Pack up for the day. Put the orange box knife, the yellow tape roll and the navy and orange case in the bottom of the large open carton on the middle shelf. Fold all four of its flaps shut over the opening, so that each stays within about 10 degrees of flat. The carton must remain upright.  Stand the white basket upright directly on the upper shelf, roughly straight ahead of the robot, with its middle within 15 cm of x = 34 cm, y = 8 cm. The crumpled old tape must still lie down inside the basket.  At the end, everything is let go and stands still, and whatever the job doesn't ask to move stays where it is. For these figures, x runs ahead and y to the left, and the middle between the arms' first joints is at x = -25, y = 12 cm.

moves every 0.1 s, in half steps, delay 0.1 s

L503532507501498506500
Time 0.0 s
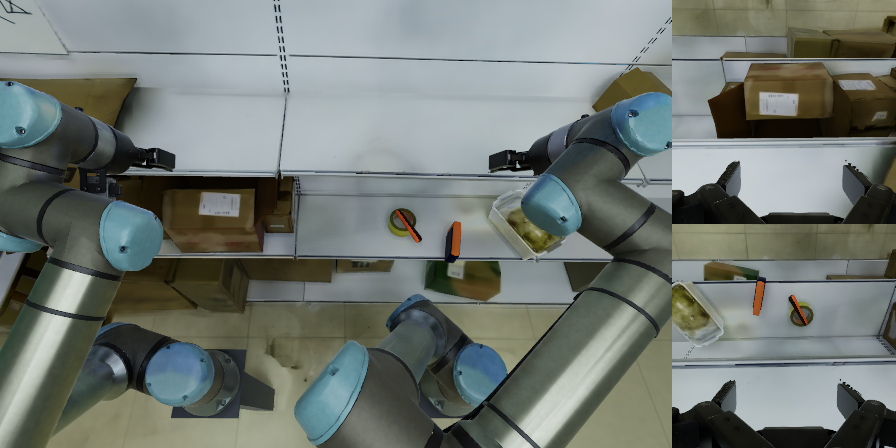C559 R601646376499588547400498502087 L414645373498588547400498500088

L508562512500498510500
L512608521502496519500
L515630526503496523500
L518650529505496530500
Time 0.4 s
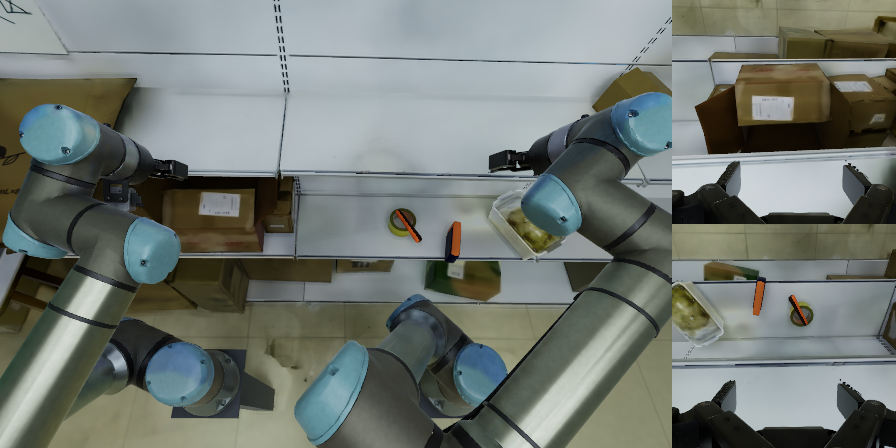C559 R601646376499588547400498502087 L415658376490588547401490498088

L518652531505496532500
L517650533506496536500
L518650537506498538500
L521642544506500545500
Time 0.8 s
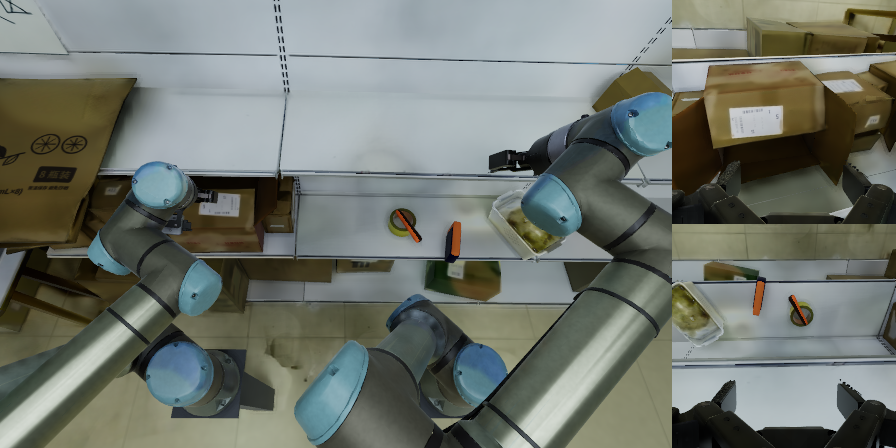C559 R601646376499588547400498502087 L418686381471582550405470495088

L521636552508500547500
L520614566512498548500
L520600576513496544500
L521578589516494537500
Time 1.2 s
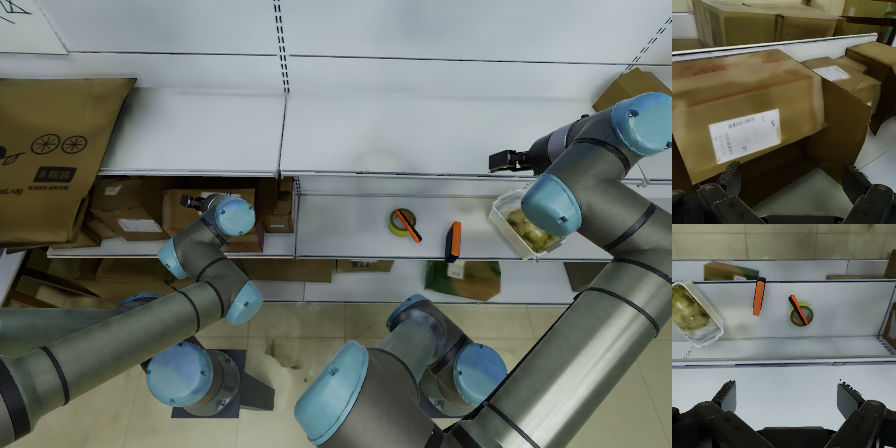C559 R601646376499588547400498502087 L422709391449567554417444492088

L521572597519492533500
L522558599523490526500
L520554599524490522500
L519540580520492513500
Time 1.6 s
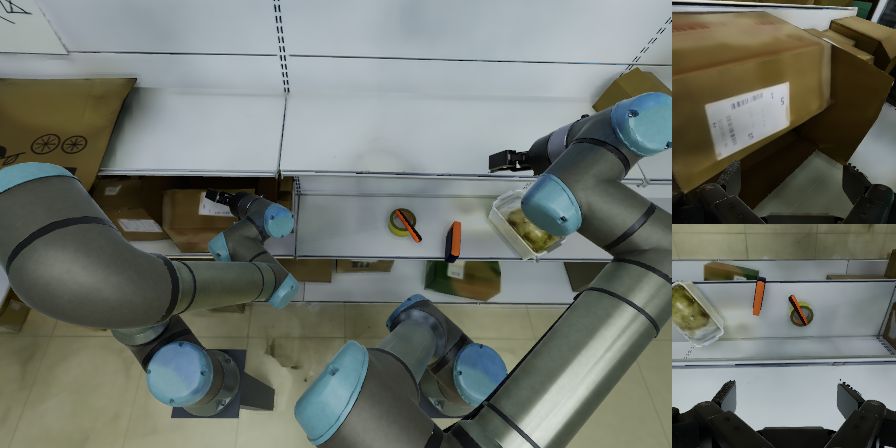C559 R601646376499588547400498502087 L426722409435549558431431480088

L514532565517494508500
L509516533509496504500
L503506515
hold
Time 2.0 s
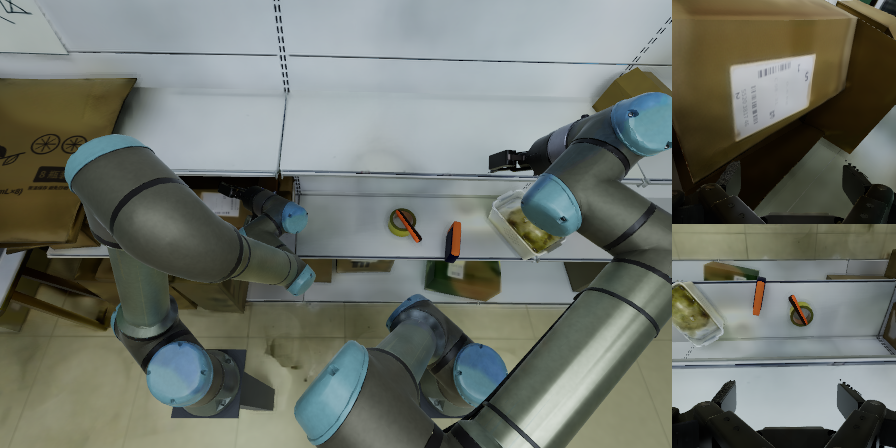C559 R601646376499588547400498502087 L428727419430540559435430471088

hold
hold
L514500503496498501500
L526500504488498506500
L538502505484496509500
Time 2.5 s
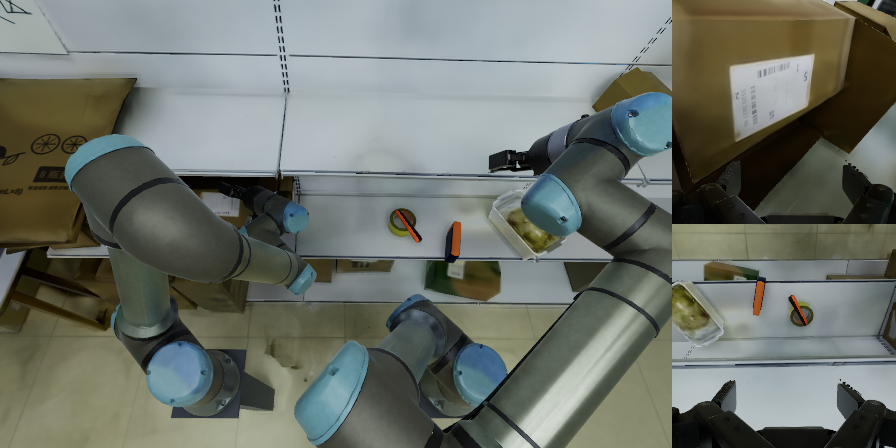C559 R601646376499588547400498502087 L429727419429540558436428472088

L540502505481496510500
L541508507477494509500
L539512507473496510500
L527528508466496513500
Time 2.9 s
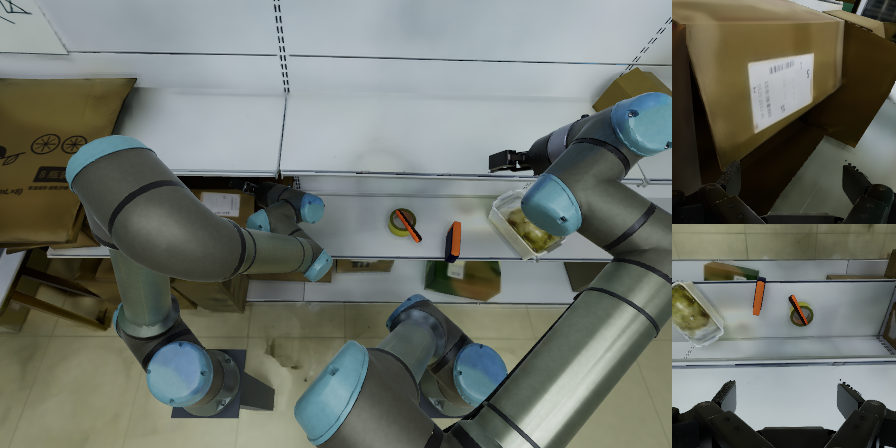C559 R601646376499588547400498502087 L436728420425543551441422480088

L514540509464498514500
R498530502499498496500 L497548512464498512500
R495562505497494493500 L489546512471500510500
R490610508494490488494 L474536515482500506500
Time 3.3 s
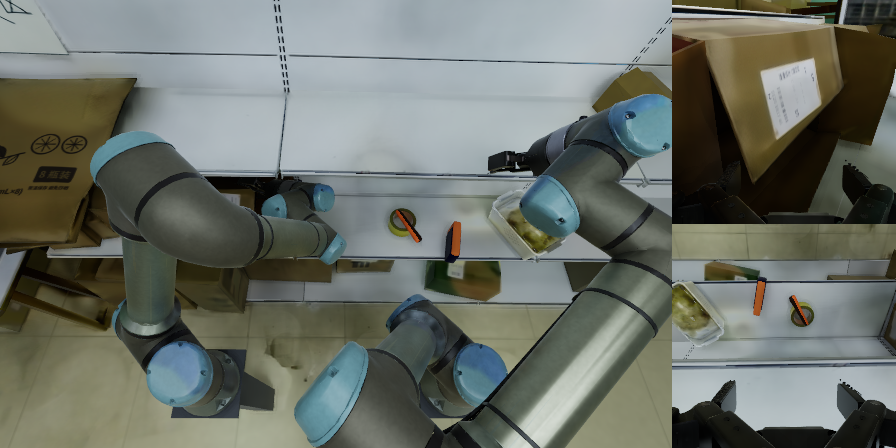C559 R600649377500589546400500501087 L438734422421546540448415497088

R488630509493488486494 L465530517493500503500
R486650509491486484490 L457524519
R485652511492484482500 L457524519
R484656515492482482492 L469498509
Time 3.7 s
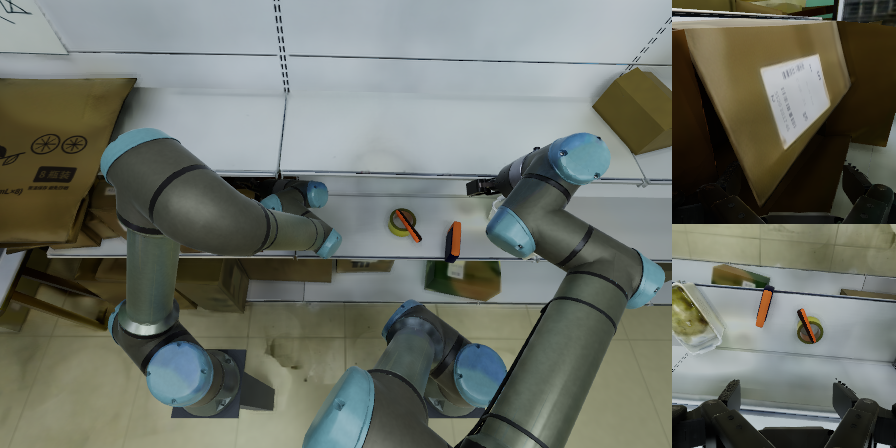C559 R598673378505590543401508493080 L432739425420547538449414501088

R481656518494482482500 L481474502504500501500
R481654522493480484492 L495450487508500502500
R478652524493478484500 L498444481512500501500
R478646532493478484492 L504438464518500500500
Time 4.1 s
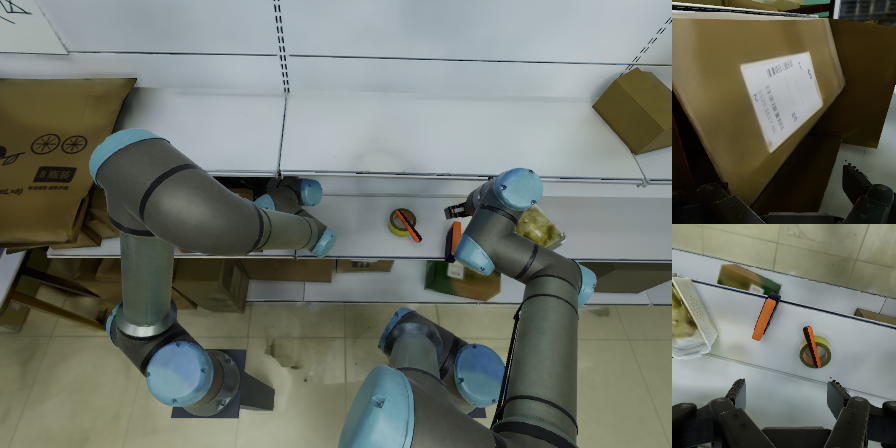C559 R595701382510591540404519481071 L429735425420546539450414498088

R477642536495478487500 L502438453522500501500
R476638542495478487492 L506434428520500501500
R476638542494478488500 L506432413514500501500
R475640548494478488492 L508446393506500499500
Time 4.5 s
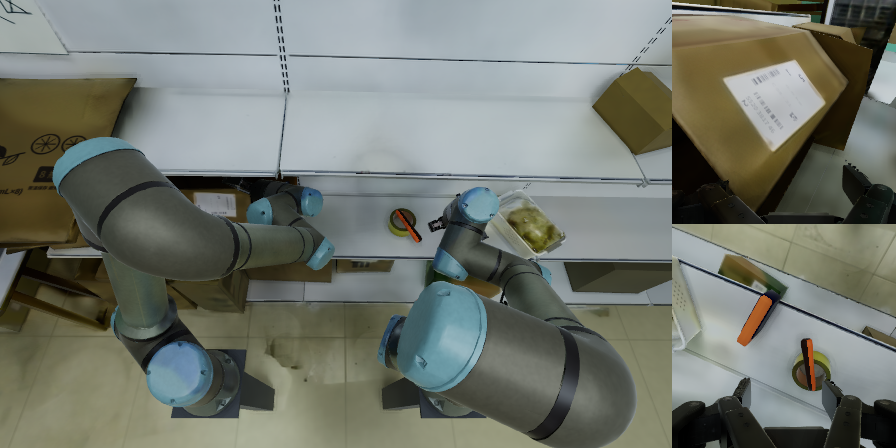C559 R591726389513591539409526467063 L430723415420540544450414488088

R476642550494480488500 L505464386
R474640560492480490495 L505494380496500499500
R475636564492482490500 L505512380492500500500
R475622574484490496500 L504542386490500500500
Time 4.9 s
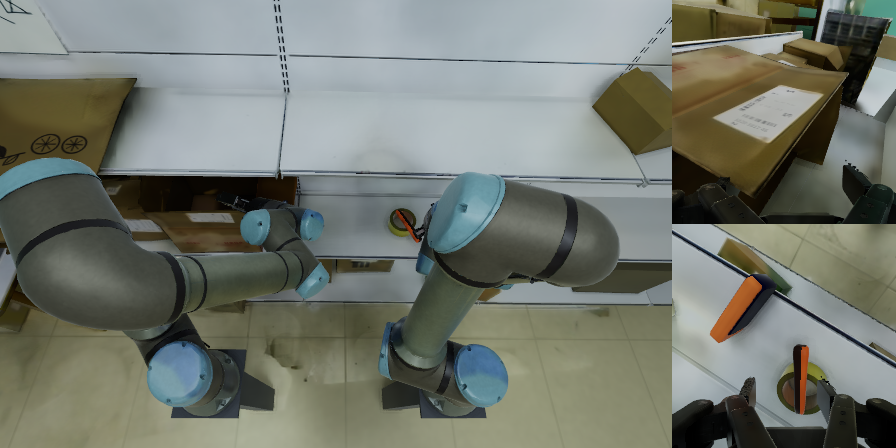C559 R587751398514592537416531455057 L431717395420540545450414487088

R474612576477496503500 L504556394488500499500
R476576577469506511500 L499582414488500499500
R476556568468510515500 L502594429488500499500
R479526557470514516500 L498600454490500500500
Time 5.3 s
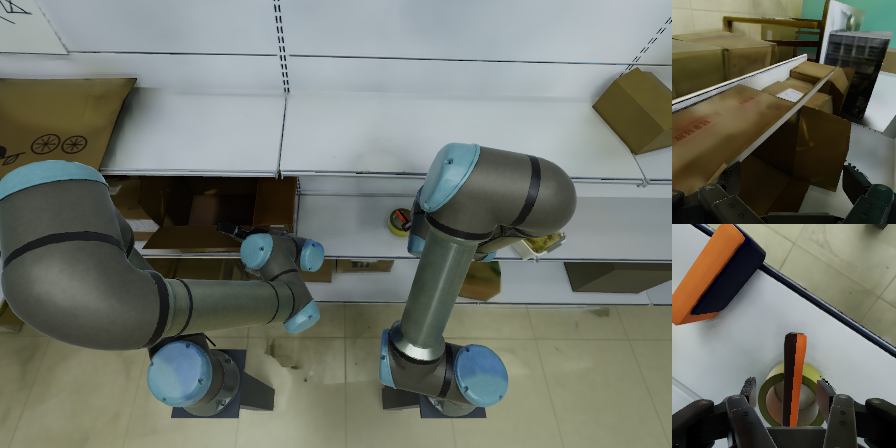C559 R583769412511597523416521450056 L432729377420544542450414494088

R481518547474514515500 L500592473490500500500
R488506526484508509500 L498534491494500501500
R493504511493504503500 L499480496
L498462498
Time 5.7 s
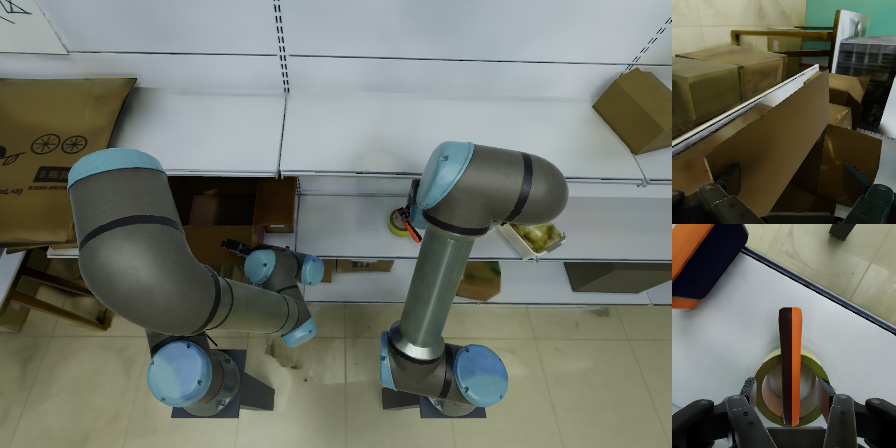C559 R580772419505600508412508454056 L431740372420546539450414498088

L500484500
hold
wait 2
L472492487493494484500
L444484475487490468500
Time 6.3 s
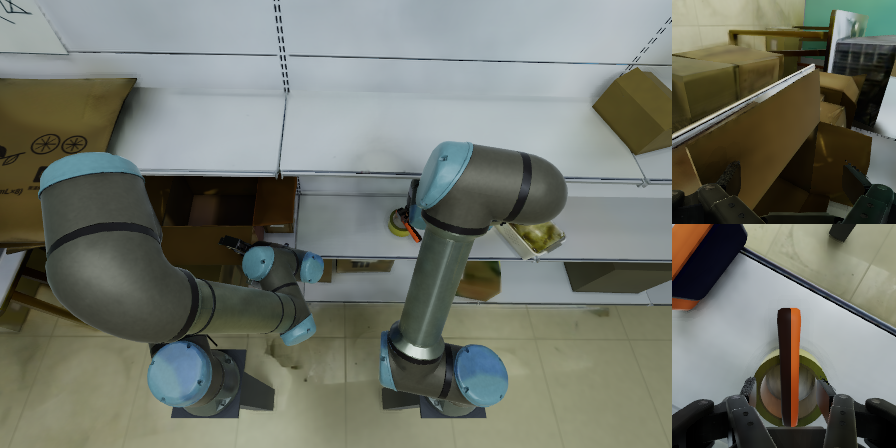C559 R580772419505600508412508454056 L431737372421546539449414498088

R515512469479500501500 L417480460482486453500
R530524439461502501500 L411484457479486448500
R529550443465502500500 L410486453480486444500
R517566469486502499500 L414484454482486443500
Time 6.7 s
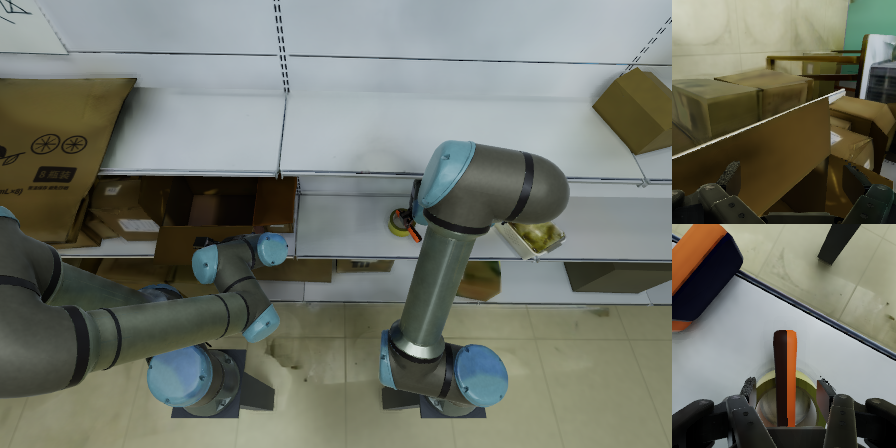C559 R582775413505600494411501454056 L417734366434571527427432502088

R505570489 L418480453490486444500
R504558493 L422476454492488445500
R502532498500500500460 L426472454499492449500
R502516500500500500460 L430468457502494453500
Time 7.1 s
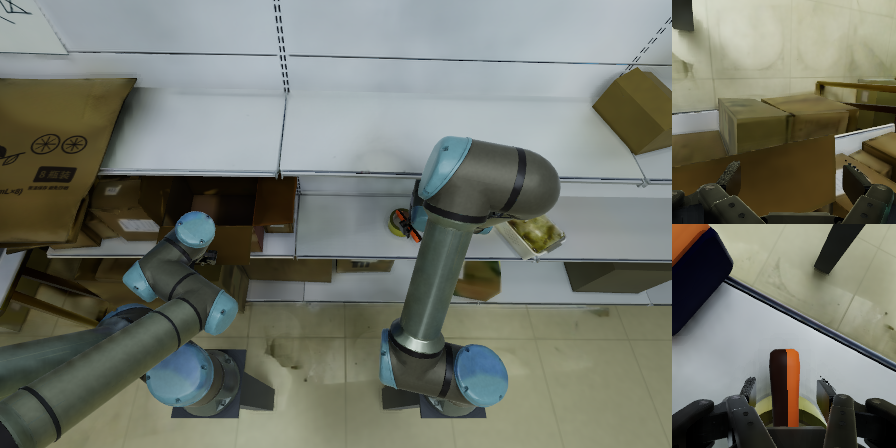C559 R584787410505599491411500454056 L403730357461591517408461499088

R503500503500500500460 L440468466508498463500
R502500500500500500460 L447472471509500469500
R502500500500500500473 L471482485506500483500
R502500500500500500473 L487492495502500492500
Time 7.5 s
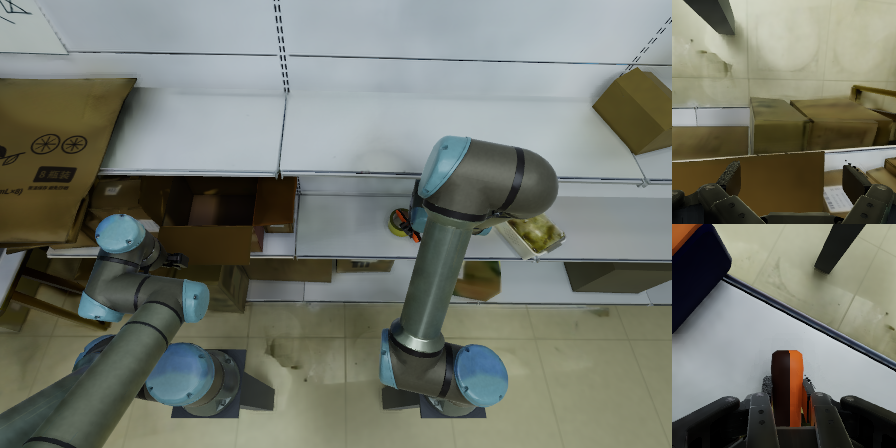C559 R584788410505599491411500454027 L392725351483596520401483496088

R502500500500500500473
hold
hold
hold
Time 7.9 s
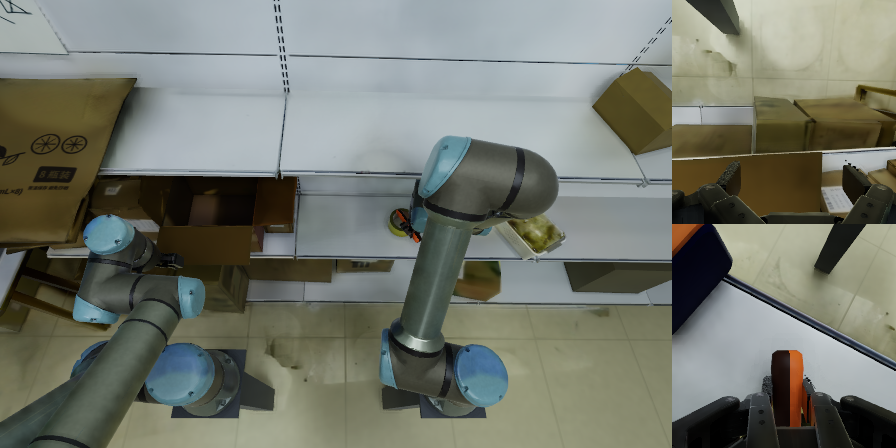C559 R584788410505599491411500454027 L391725351485597520401485497088

R492476498502498498490
R487452495505494497490
R447436508516482483490
R413440521527472473490
R379440536539464466490
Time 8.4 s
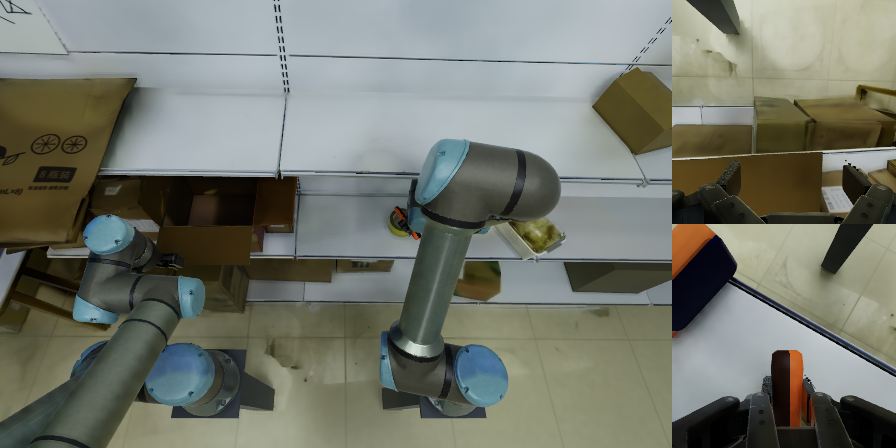C559 R579780411511599497415508449027 L391725351485597520401485497088

R377436537541464466490
R367432542543468465490
R365428541543470467490
R364428541542476471490
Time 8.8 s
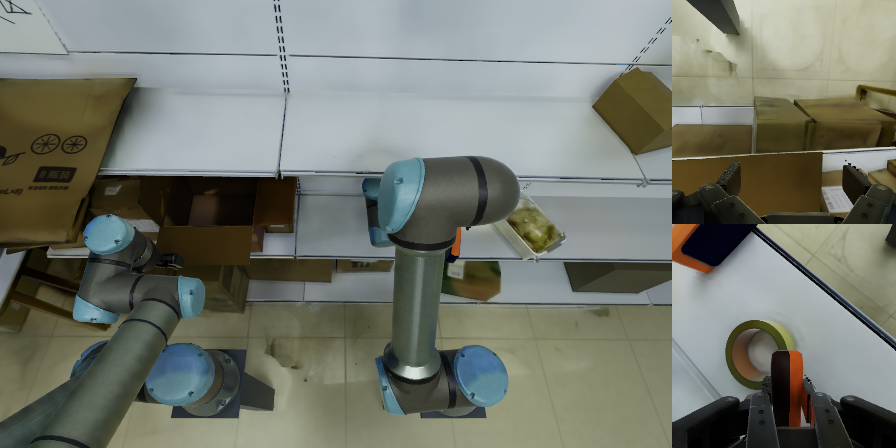C559 R556768418530592526432540438027 L391725351485597520401485497088

R364424539541478474490
R362422536541482483490
R361420532540484487490
R362420530537488492490
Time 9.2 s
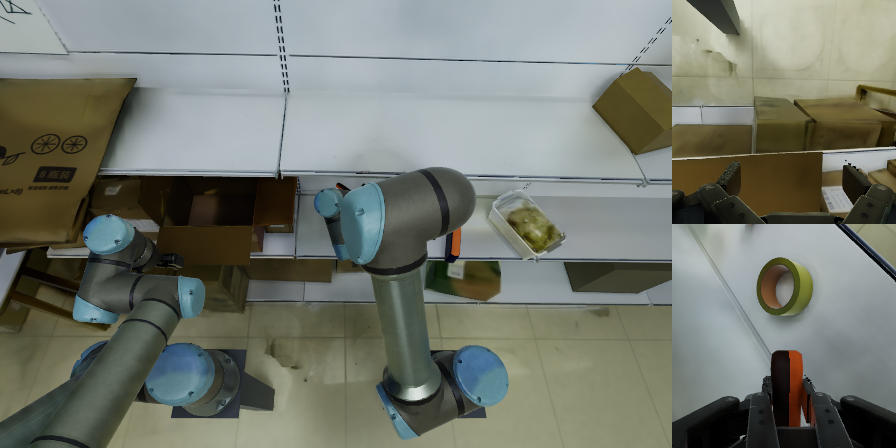C559 R532754425538576553448564444027 L391725351485597520401485497088

R360420528536490496490
R359424523533490501490
R358428521530490503490
R352436518524490501490
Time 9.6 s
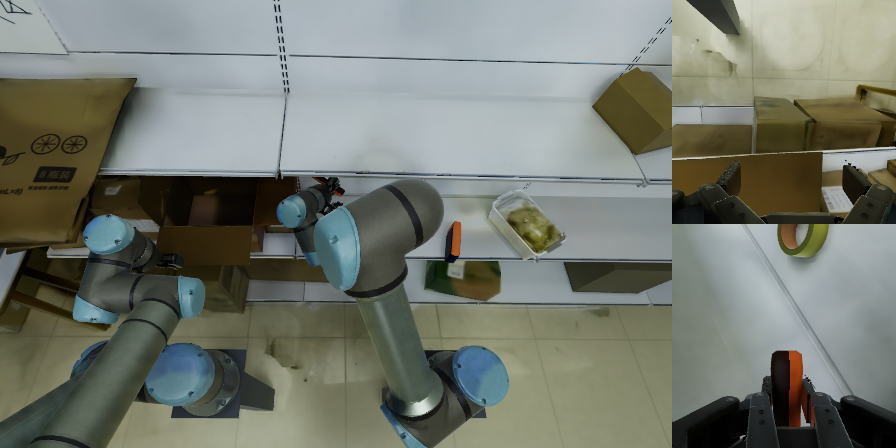C559 R507740430535562570453577456027 L391725351485597520401485497088

R348442517522488501490
R344458511514486501490
R342470509512484501490
R339488506504484499490
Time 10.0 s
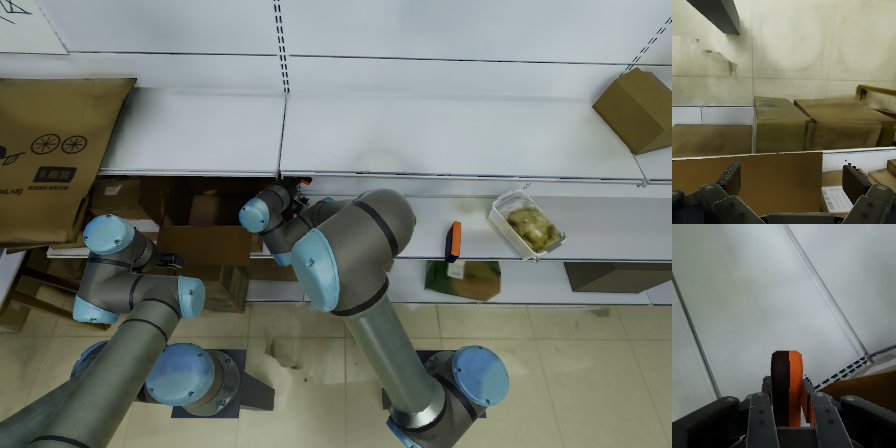C559 R479730433529553580456581462027 L391725351485597520401485497088

R339500504500484498490
R339518504494484501490
R341528503489484502490
R348550500483486502490
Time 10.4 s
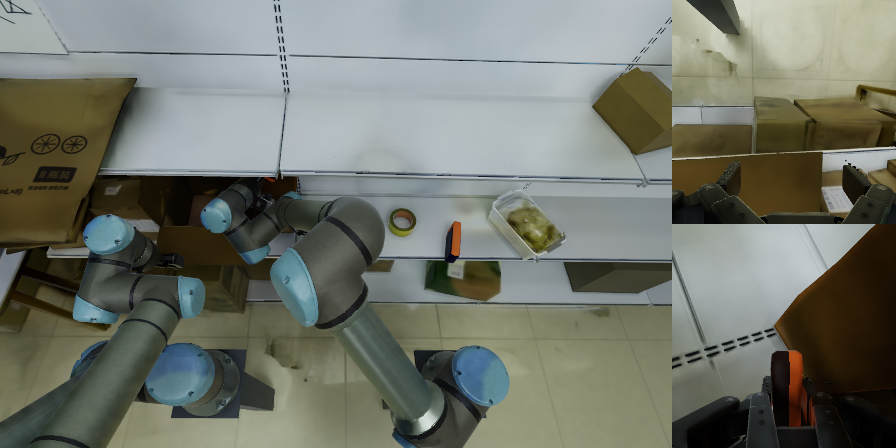C559 R451731434521553582460581458027 L391725351485597520401485497088

R353564497477488501490
R374592494469496501490
R393608494465502500490
R425620489458512503490
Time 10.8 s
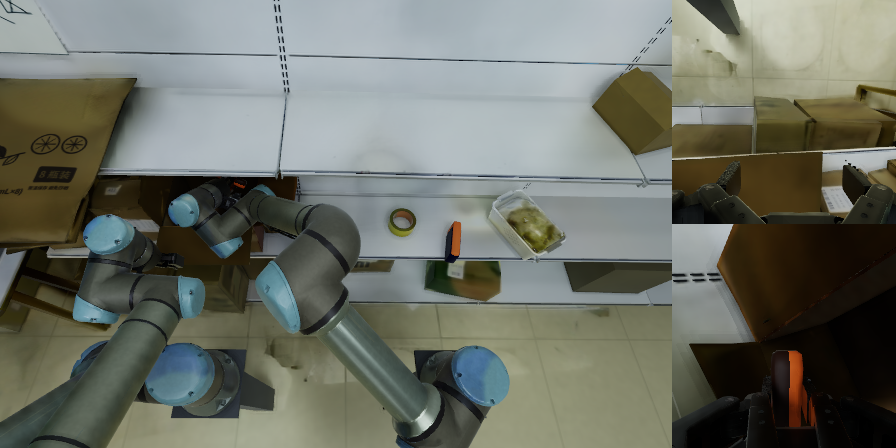C559 R426743434516565574462573444027 L391725351485597520401485497088

R442620487455518506490
R464610479454530514490
R474602478455536518490
R487584475460542524490
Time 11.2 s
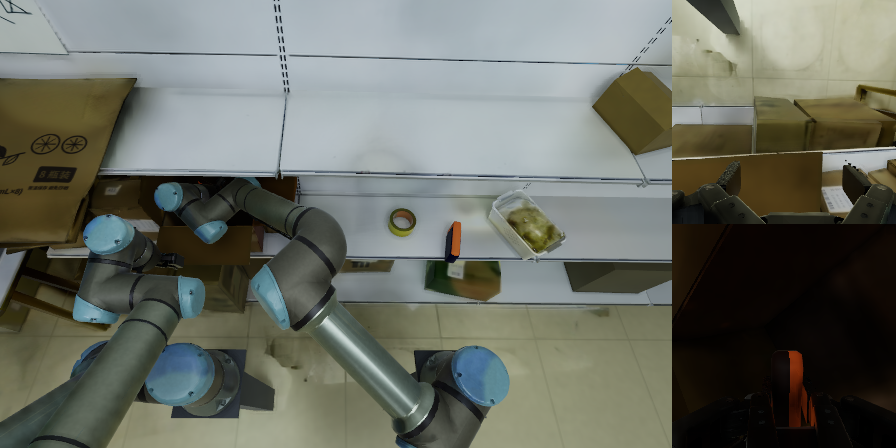C559 R416764431520584551450554432027 L391725351485597520401485497088

R491572477464544525490
R499556479468550523490
R498548481470552524490
R503542480474554523490
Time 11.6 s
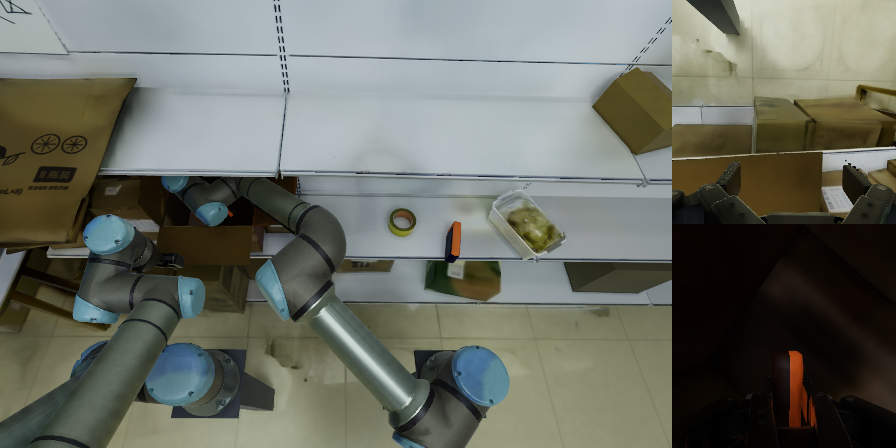C559 R414776427518595525425529440027 L391725351485597520401485497088

R504538482477556521490
R506532485479558520490
R505530487481558518490
R507528487482560516490
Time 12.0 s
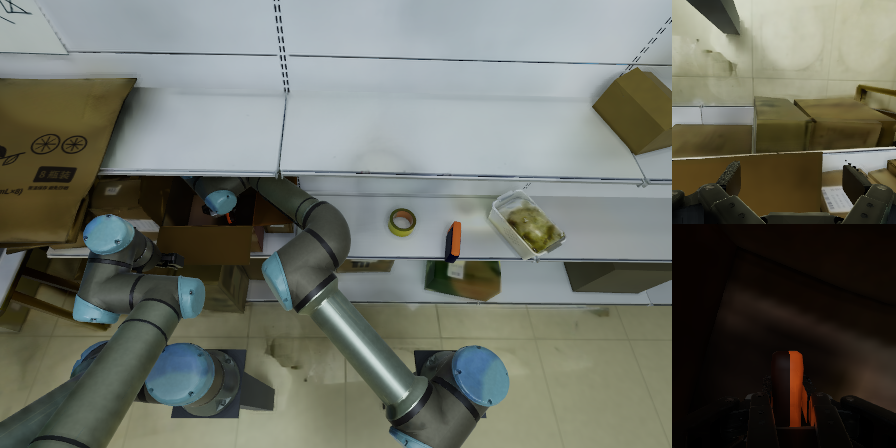C559 R415783424510599505406511468027 L391725351485597520401485497088

R507526489485560513490
R509524490483560511490
R509526488486558509490
R504532493488540506490
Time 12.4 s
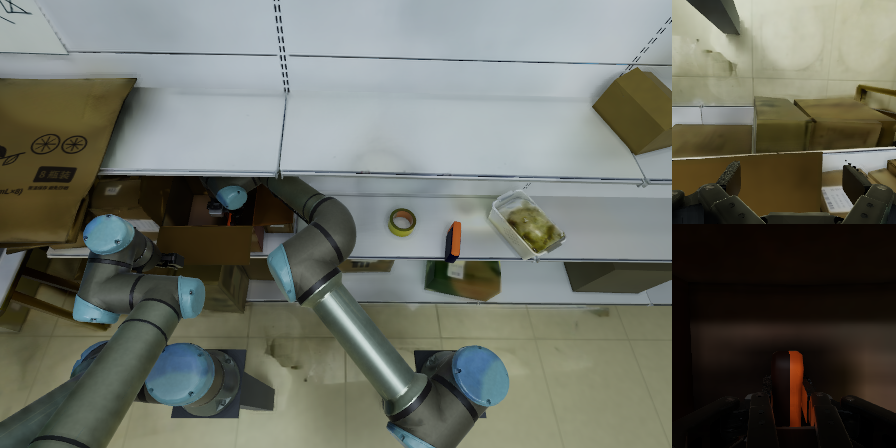C559 R416787422501600493400502504027 L391725351485597520401485497088

R498540498495522503490
R493540505
R497544503
R498526502
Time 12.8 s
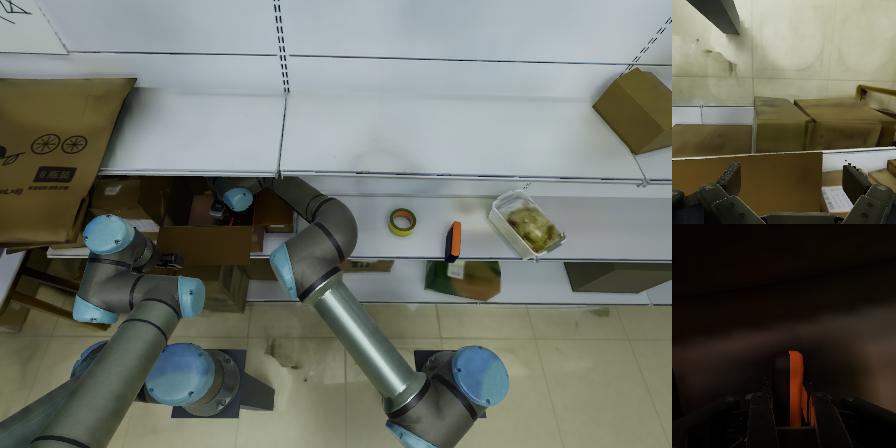C559 R417794422498599490402500518027 L391725351485597520401485497088

R498512502
R498502500500500500515
R498500502500500500515
R500504498498500500515
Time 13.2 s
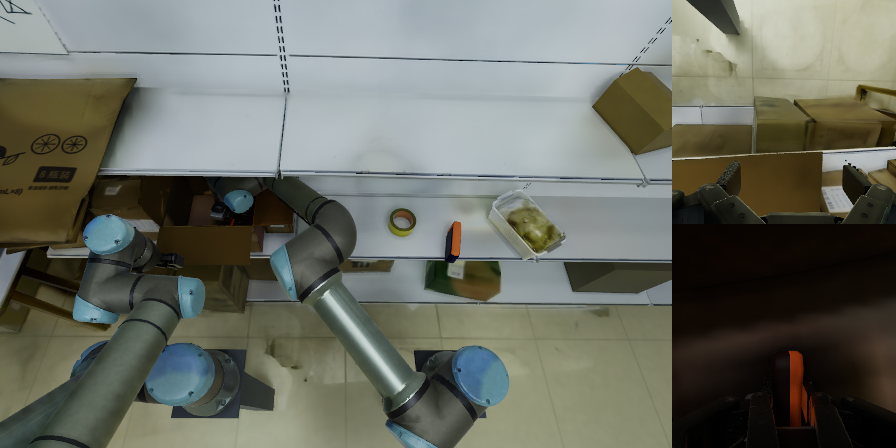C559 R416796423498599490402500518029 L391725351485597520401485497088

R498502498500500500510
hold
hold
R498496502
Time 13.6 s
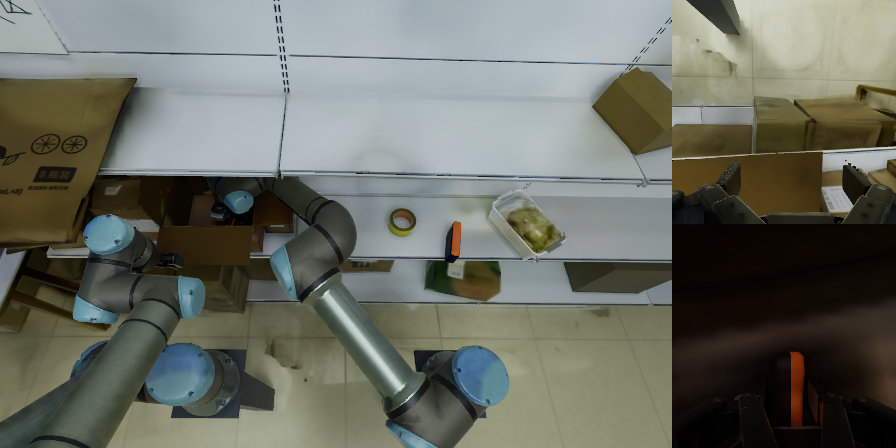C559 R416797422498599490402500518042 L391725351485597520401485497088

hold
hold
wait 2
R502472498
R505444495
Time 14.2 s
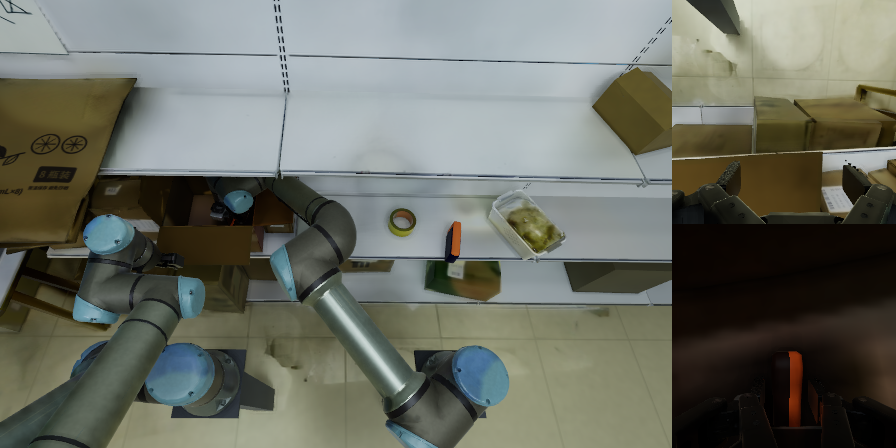C559 R416797422498599490402500518042 L391725351485597520401485497088

R501440515511482496500
R496458534524464495500
R490470551535450490500
R495472550536450488500
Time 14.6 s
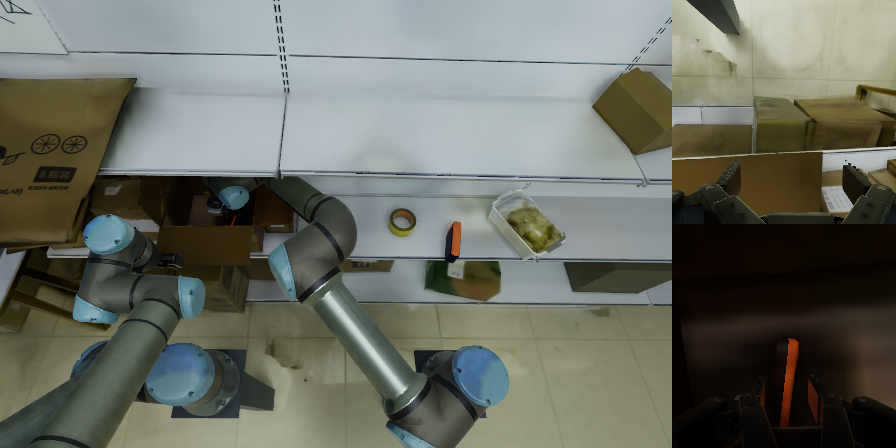C559 R416787426501600499400501505042 L391725351485597520401485497088

R492462552538452484500
R495460550538452484500
R498450545539454480500
R503444542542456479500
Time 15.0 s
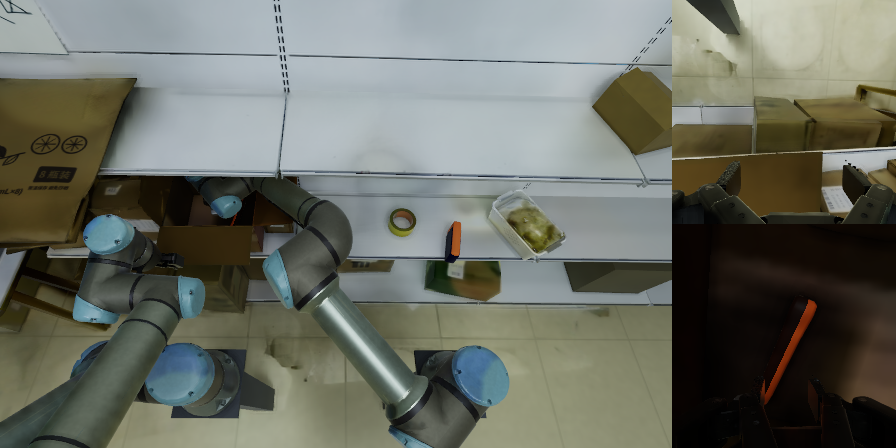C559 R415781435507597524404513476042 L391725351485597520401485497088

R508432535544460477500
R514424530548464478500
R524408522549470483500
R534398514550476487500
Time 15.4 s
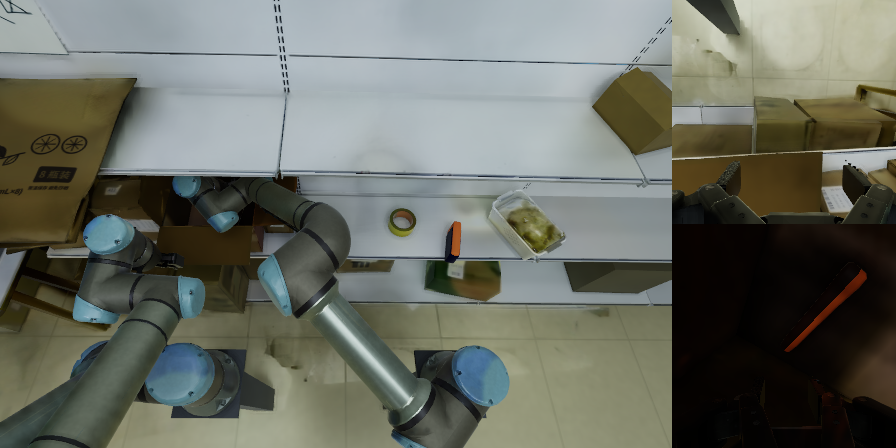C559 R416768442510584553415535460042 L391725351485597520401485497088

R552394504548486499500
R562394500544492504500
R587400495538502515500
R608404496535506518500
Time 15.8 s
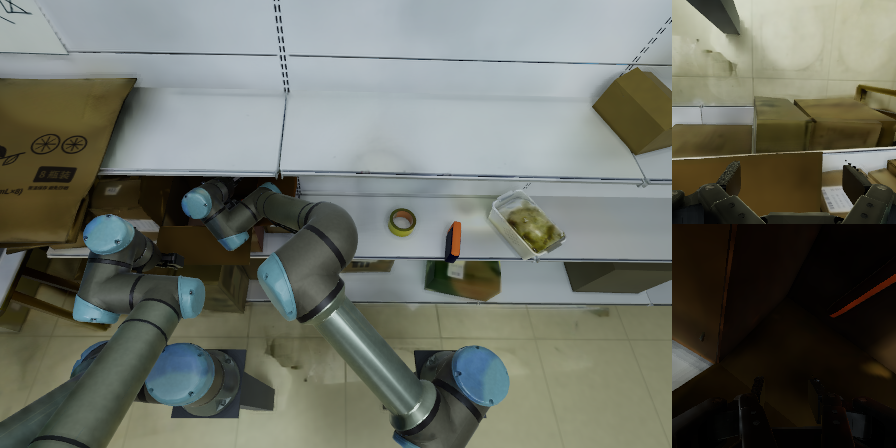C559 R426749442505565576419547465042 L391725351485597520401485497088

R632422495528512523500
R642432498523512524500
R653452502515514522500
R655462503514512522500
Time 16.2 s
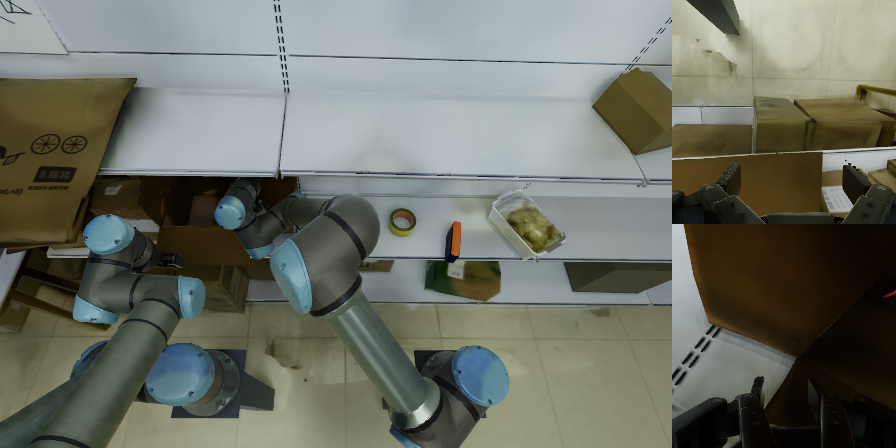C559 R449735441503552586411541478042 L391725351485597520401485497088

R659480504507512516500
R661490504503510513500
R661514504494508507500
R660528502489504502500
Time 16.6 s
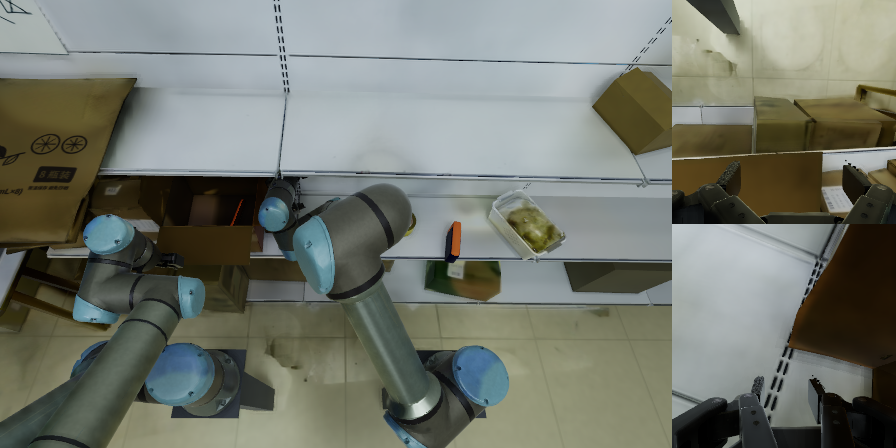C559 R478731442504548587406532486042 L391725351485597520401485497088

R654548498482502498500
R653558496479500495500
R647568495475498494505
R646572490471496493505
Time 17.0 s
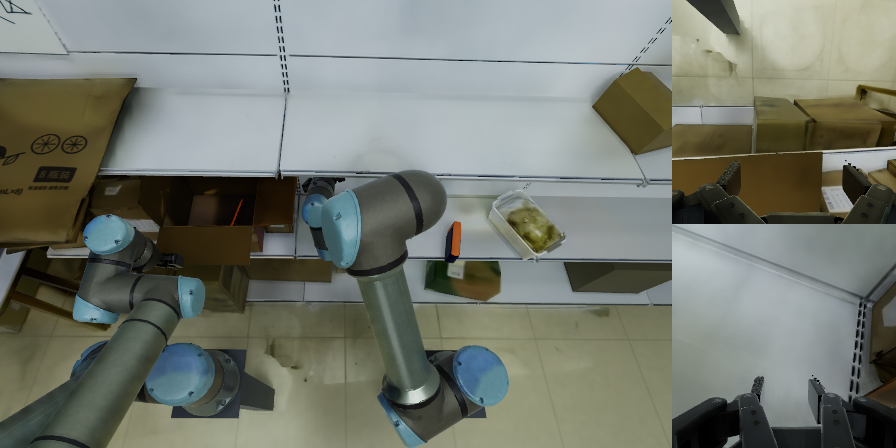C559 R505740442506558581407532484042 L391725351485597520401485497088

R644576488468498497506
R645576486467498499500
R643576483467500503500
R644576482464498504500
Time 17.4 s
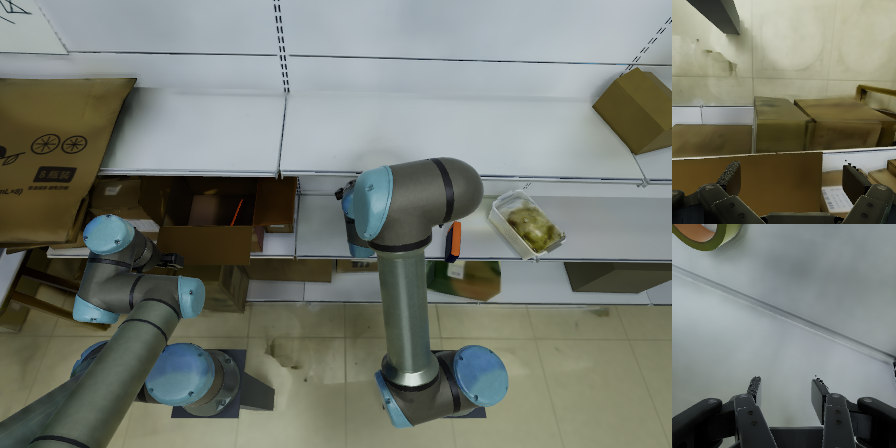C559 R531753439506572569407530476047 L391725351485597520401485497088

R643574477463502510500
R645572476462502512500
R641568475466504515500
R641566475466504515500
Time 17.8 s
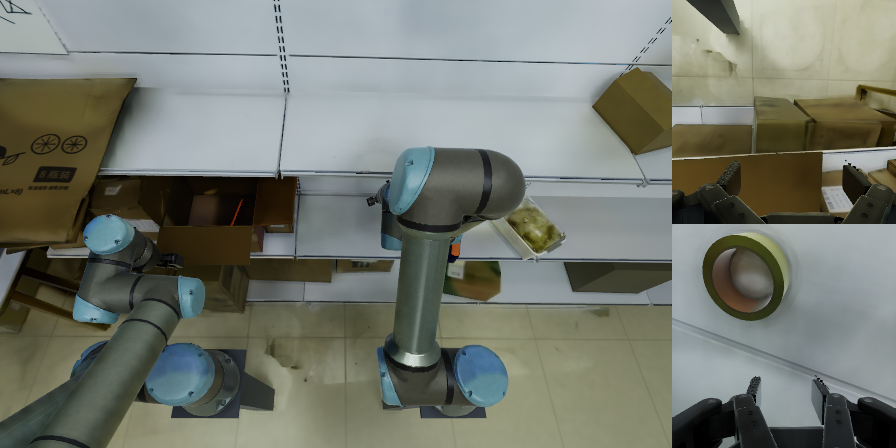C559 R557766435501586550406518471048 L391725351485597520401485497088

R625556475472506516500
R610550478474506515500
R582538484481506512500
R567530487486504509500
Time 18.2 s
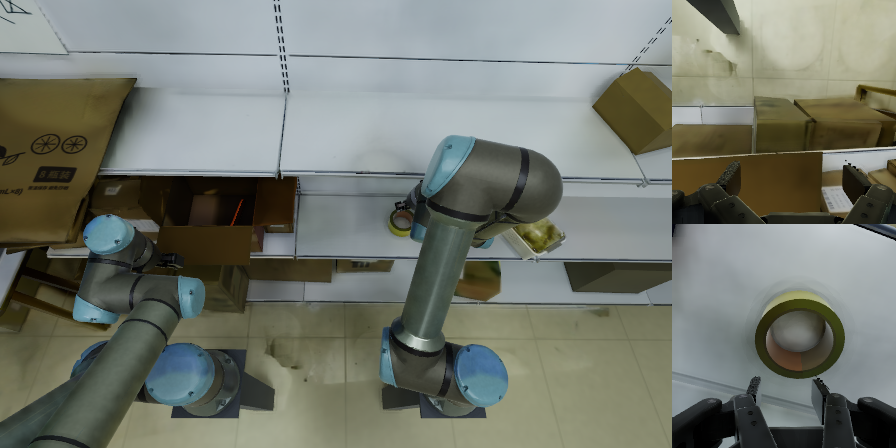C559 R579776431494594534404504473048 L391725351485597520401485497088

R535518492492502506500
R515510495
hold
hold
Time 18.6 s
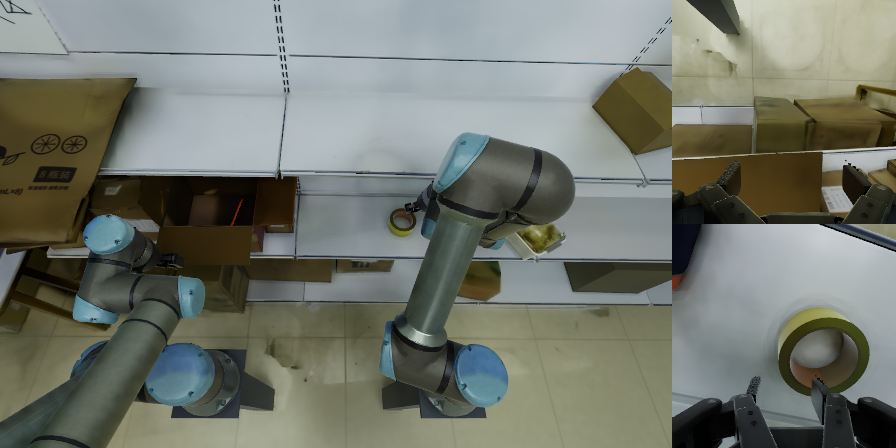C559 R585778430492595530404500474048 L391725351485597520401485497088

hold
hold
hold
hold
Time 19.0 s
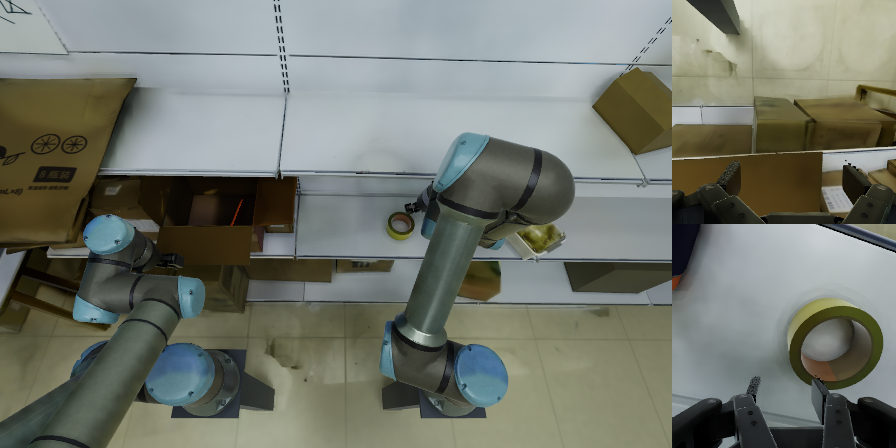C559 R585779430491595530404500474048 L391725351485597520401485497088

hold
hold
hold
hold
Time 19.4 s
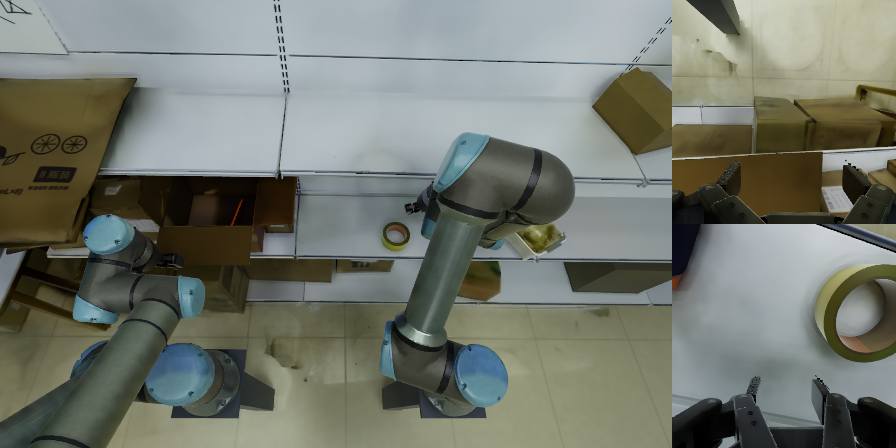C559 R585779430491595530404500474048 L391725351485597520401485497088

hold
R488506473
R478510446
R466520416
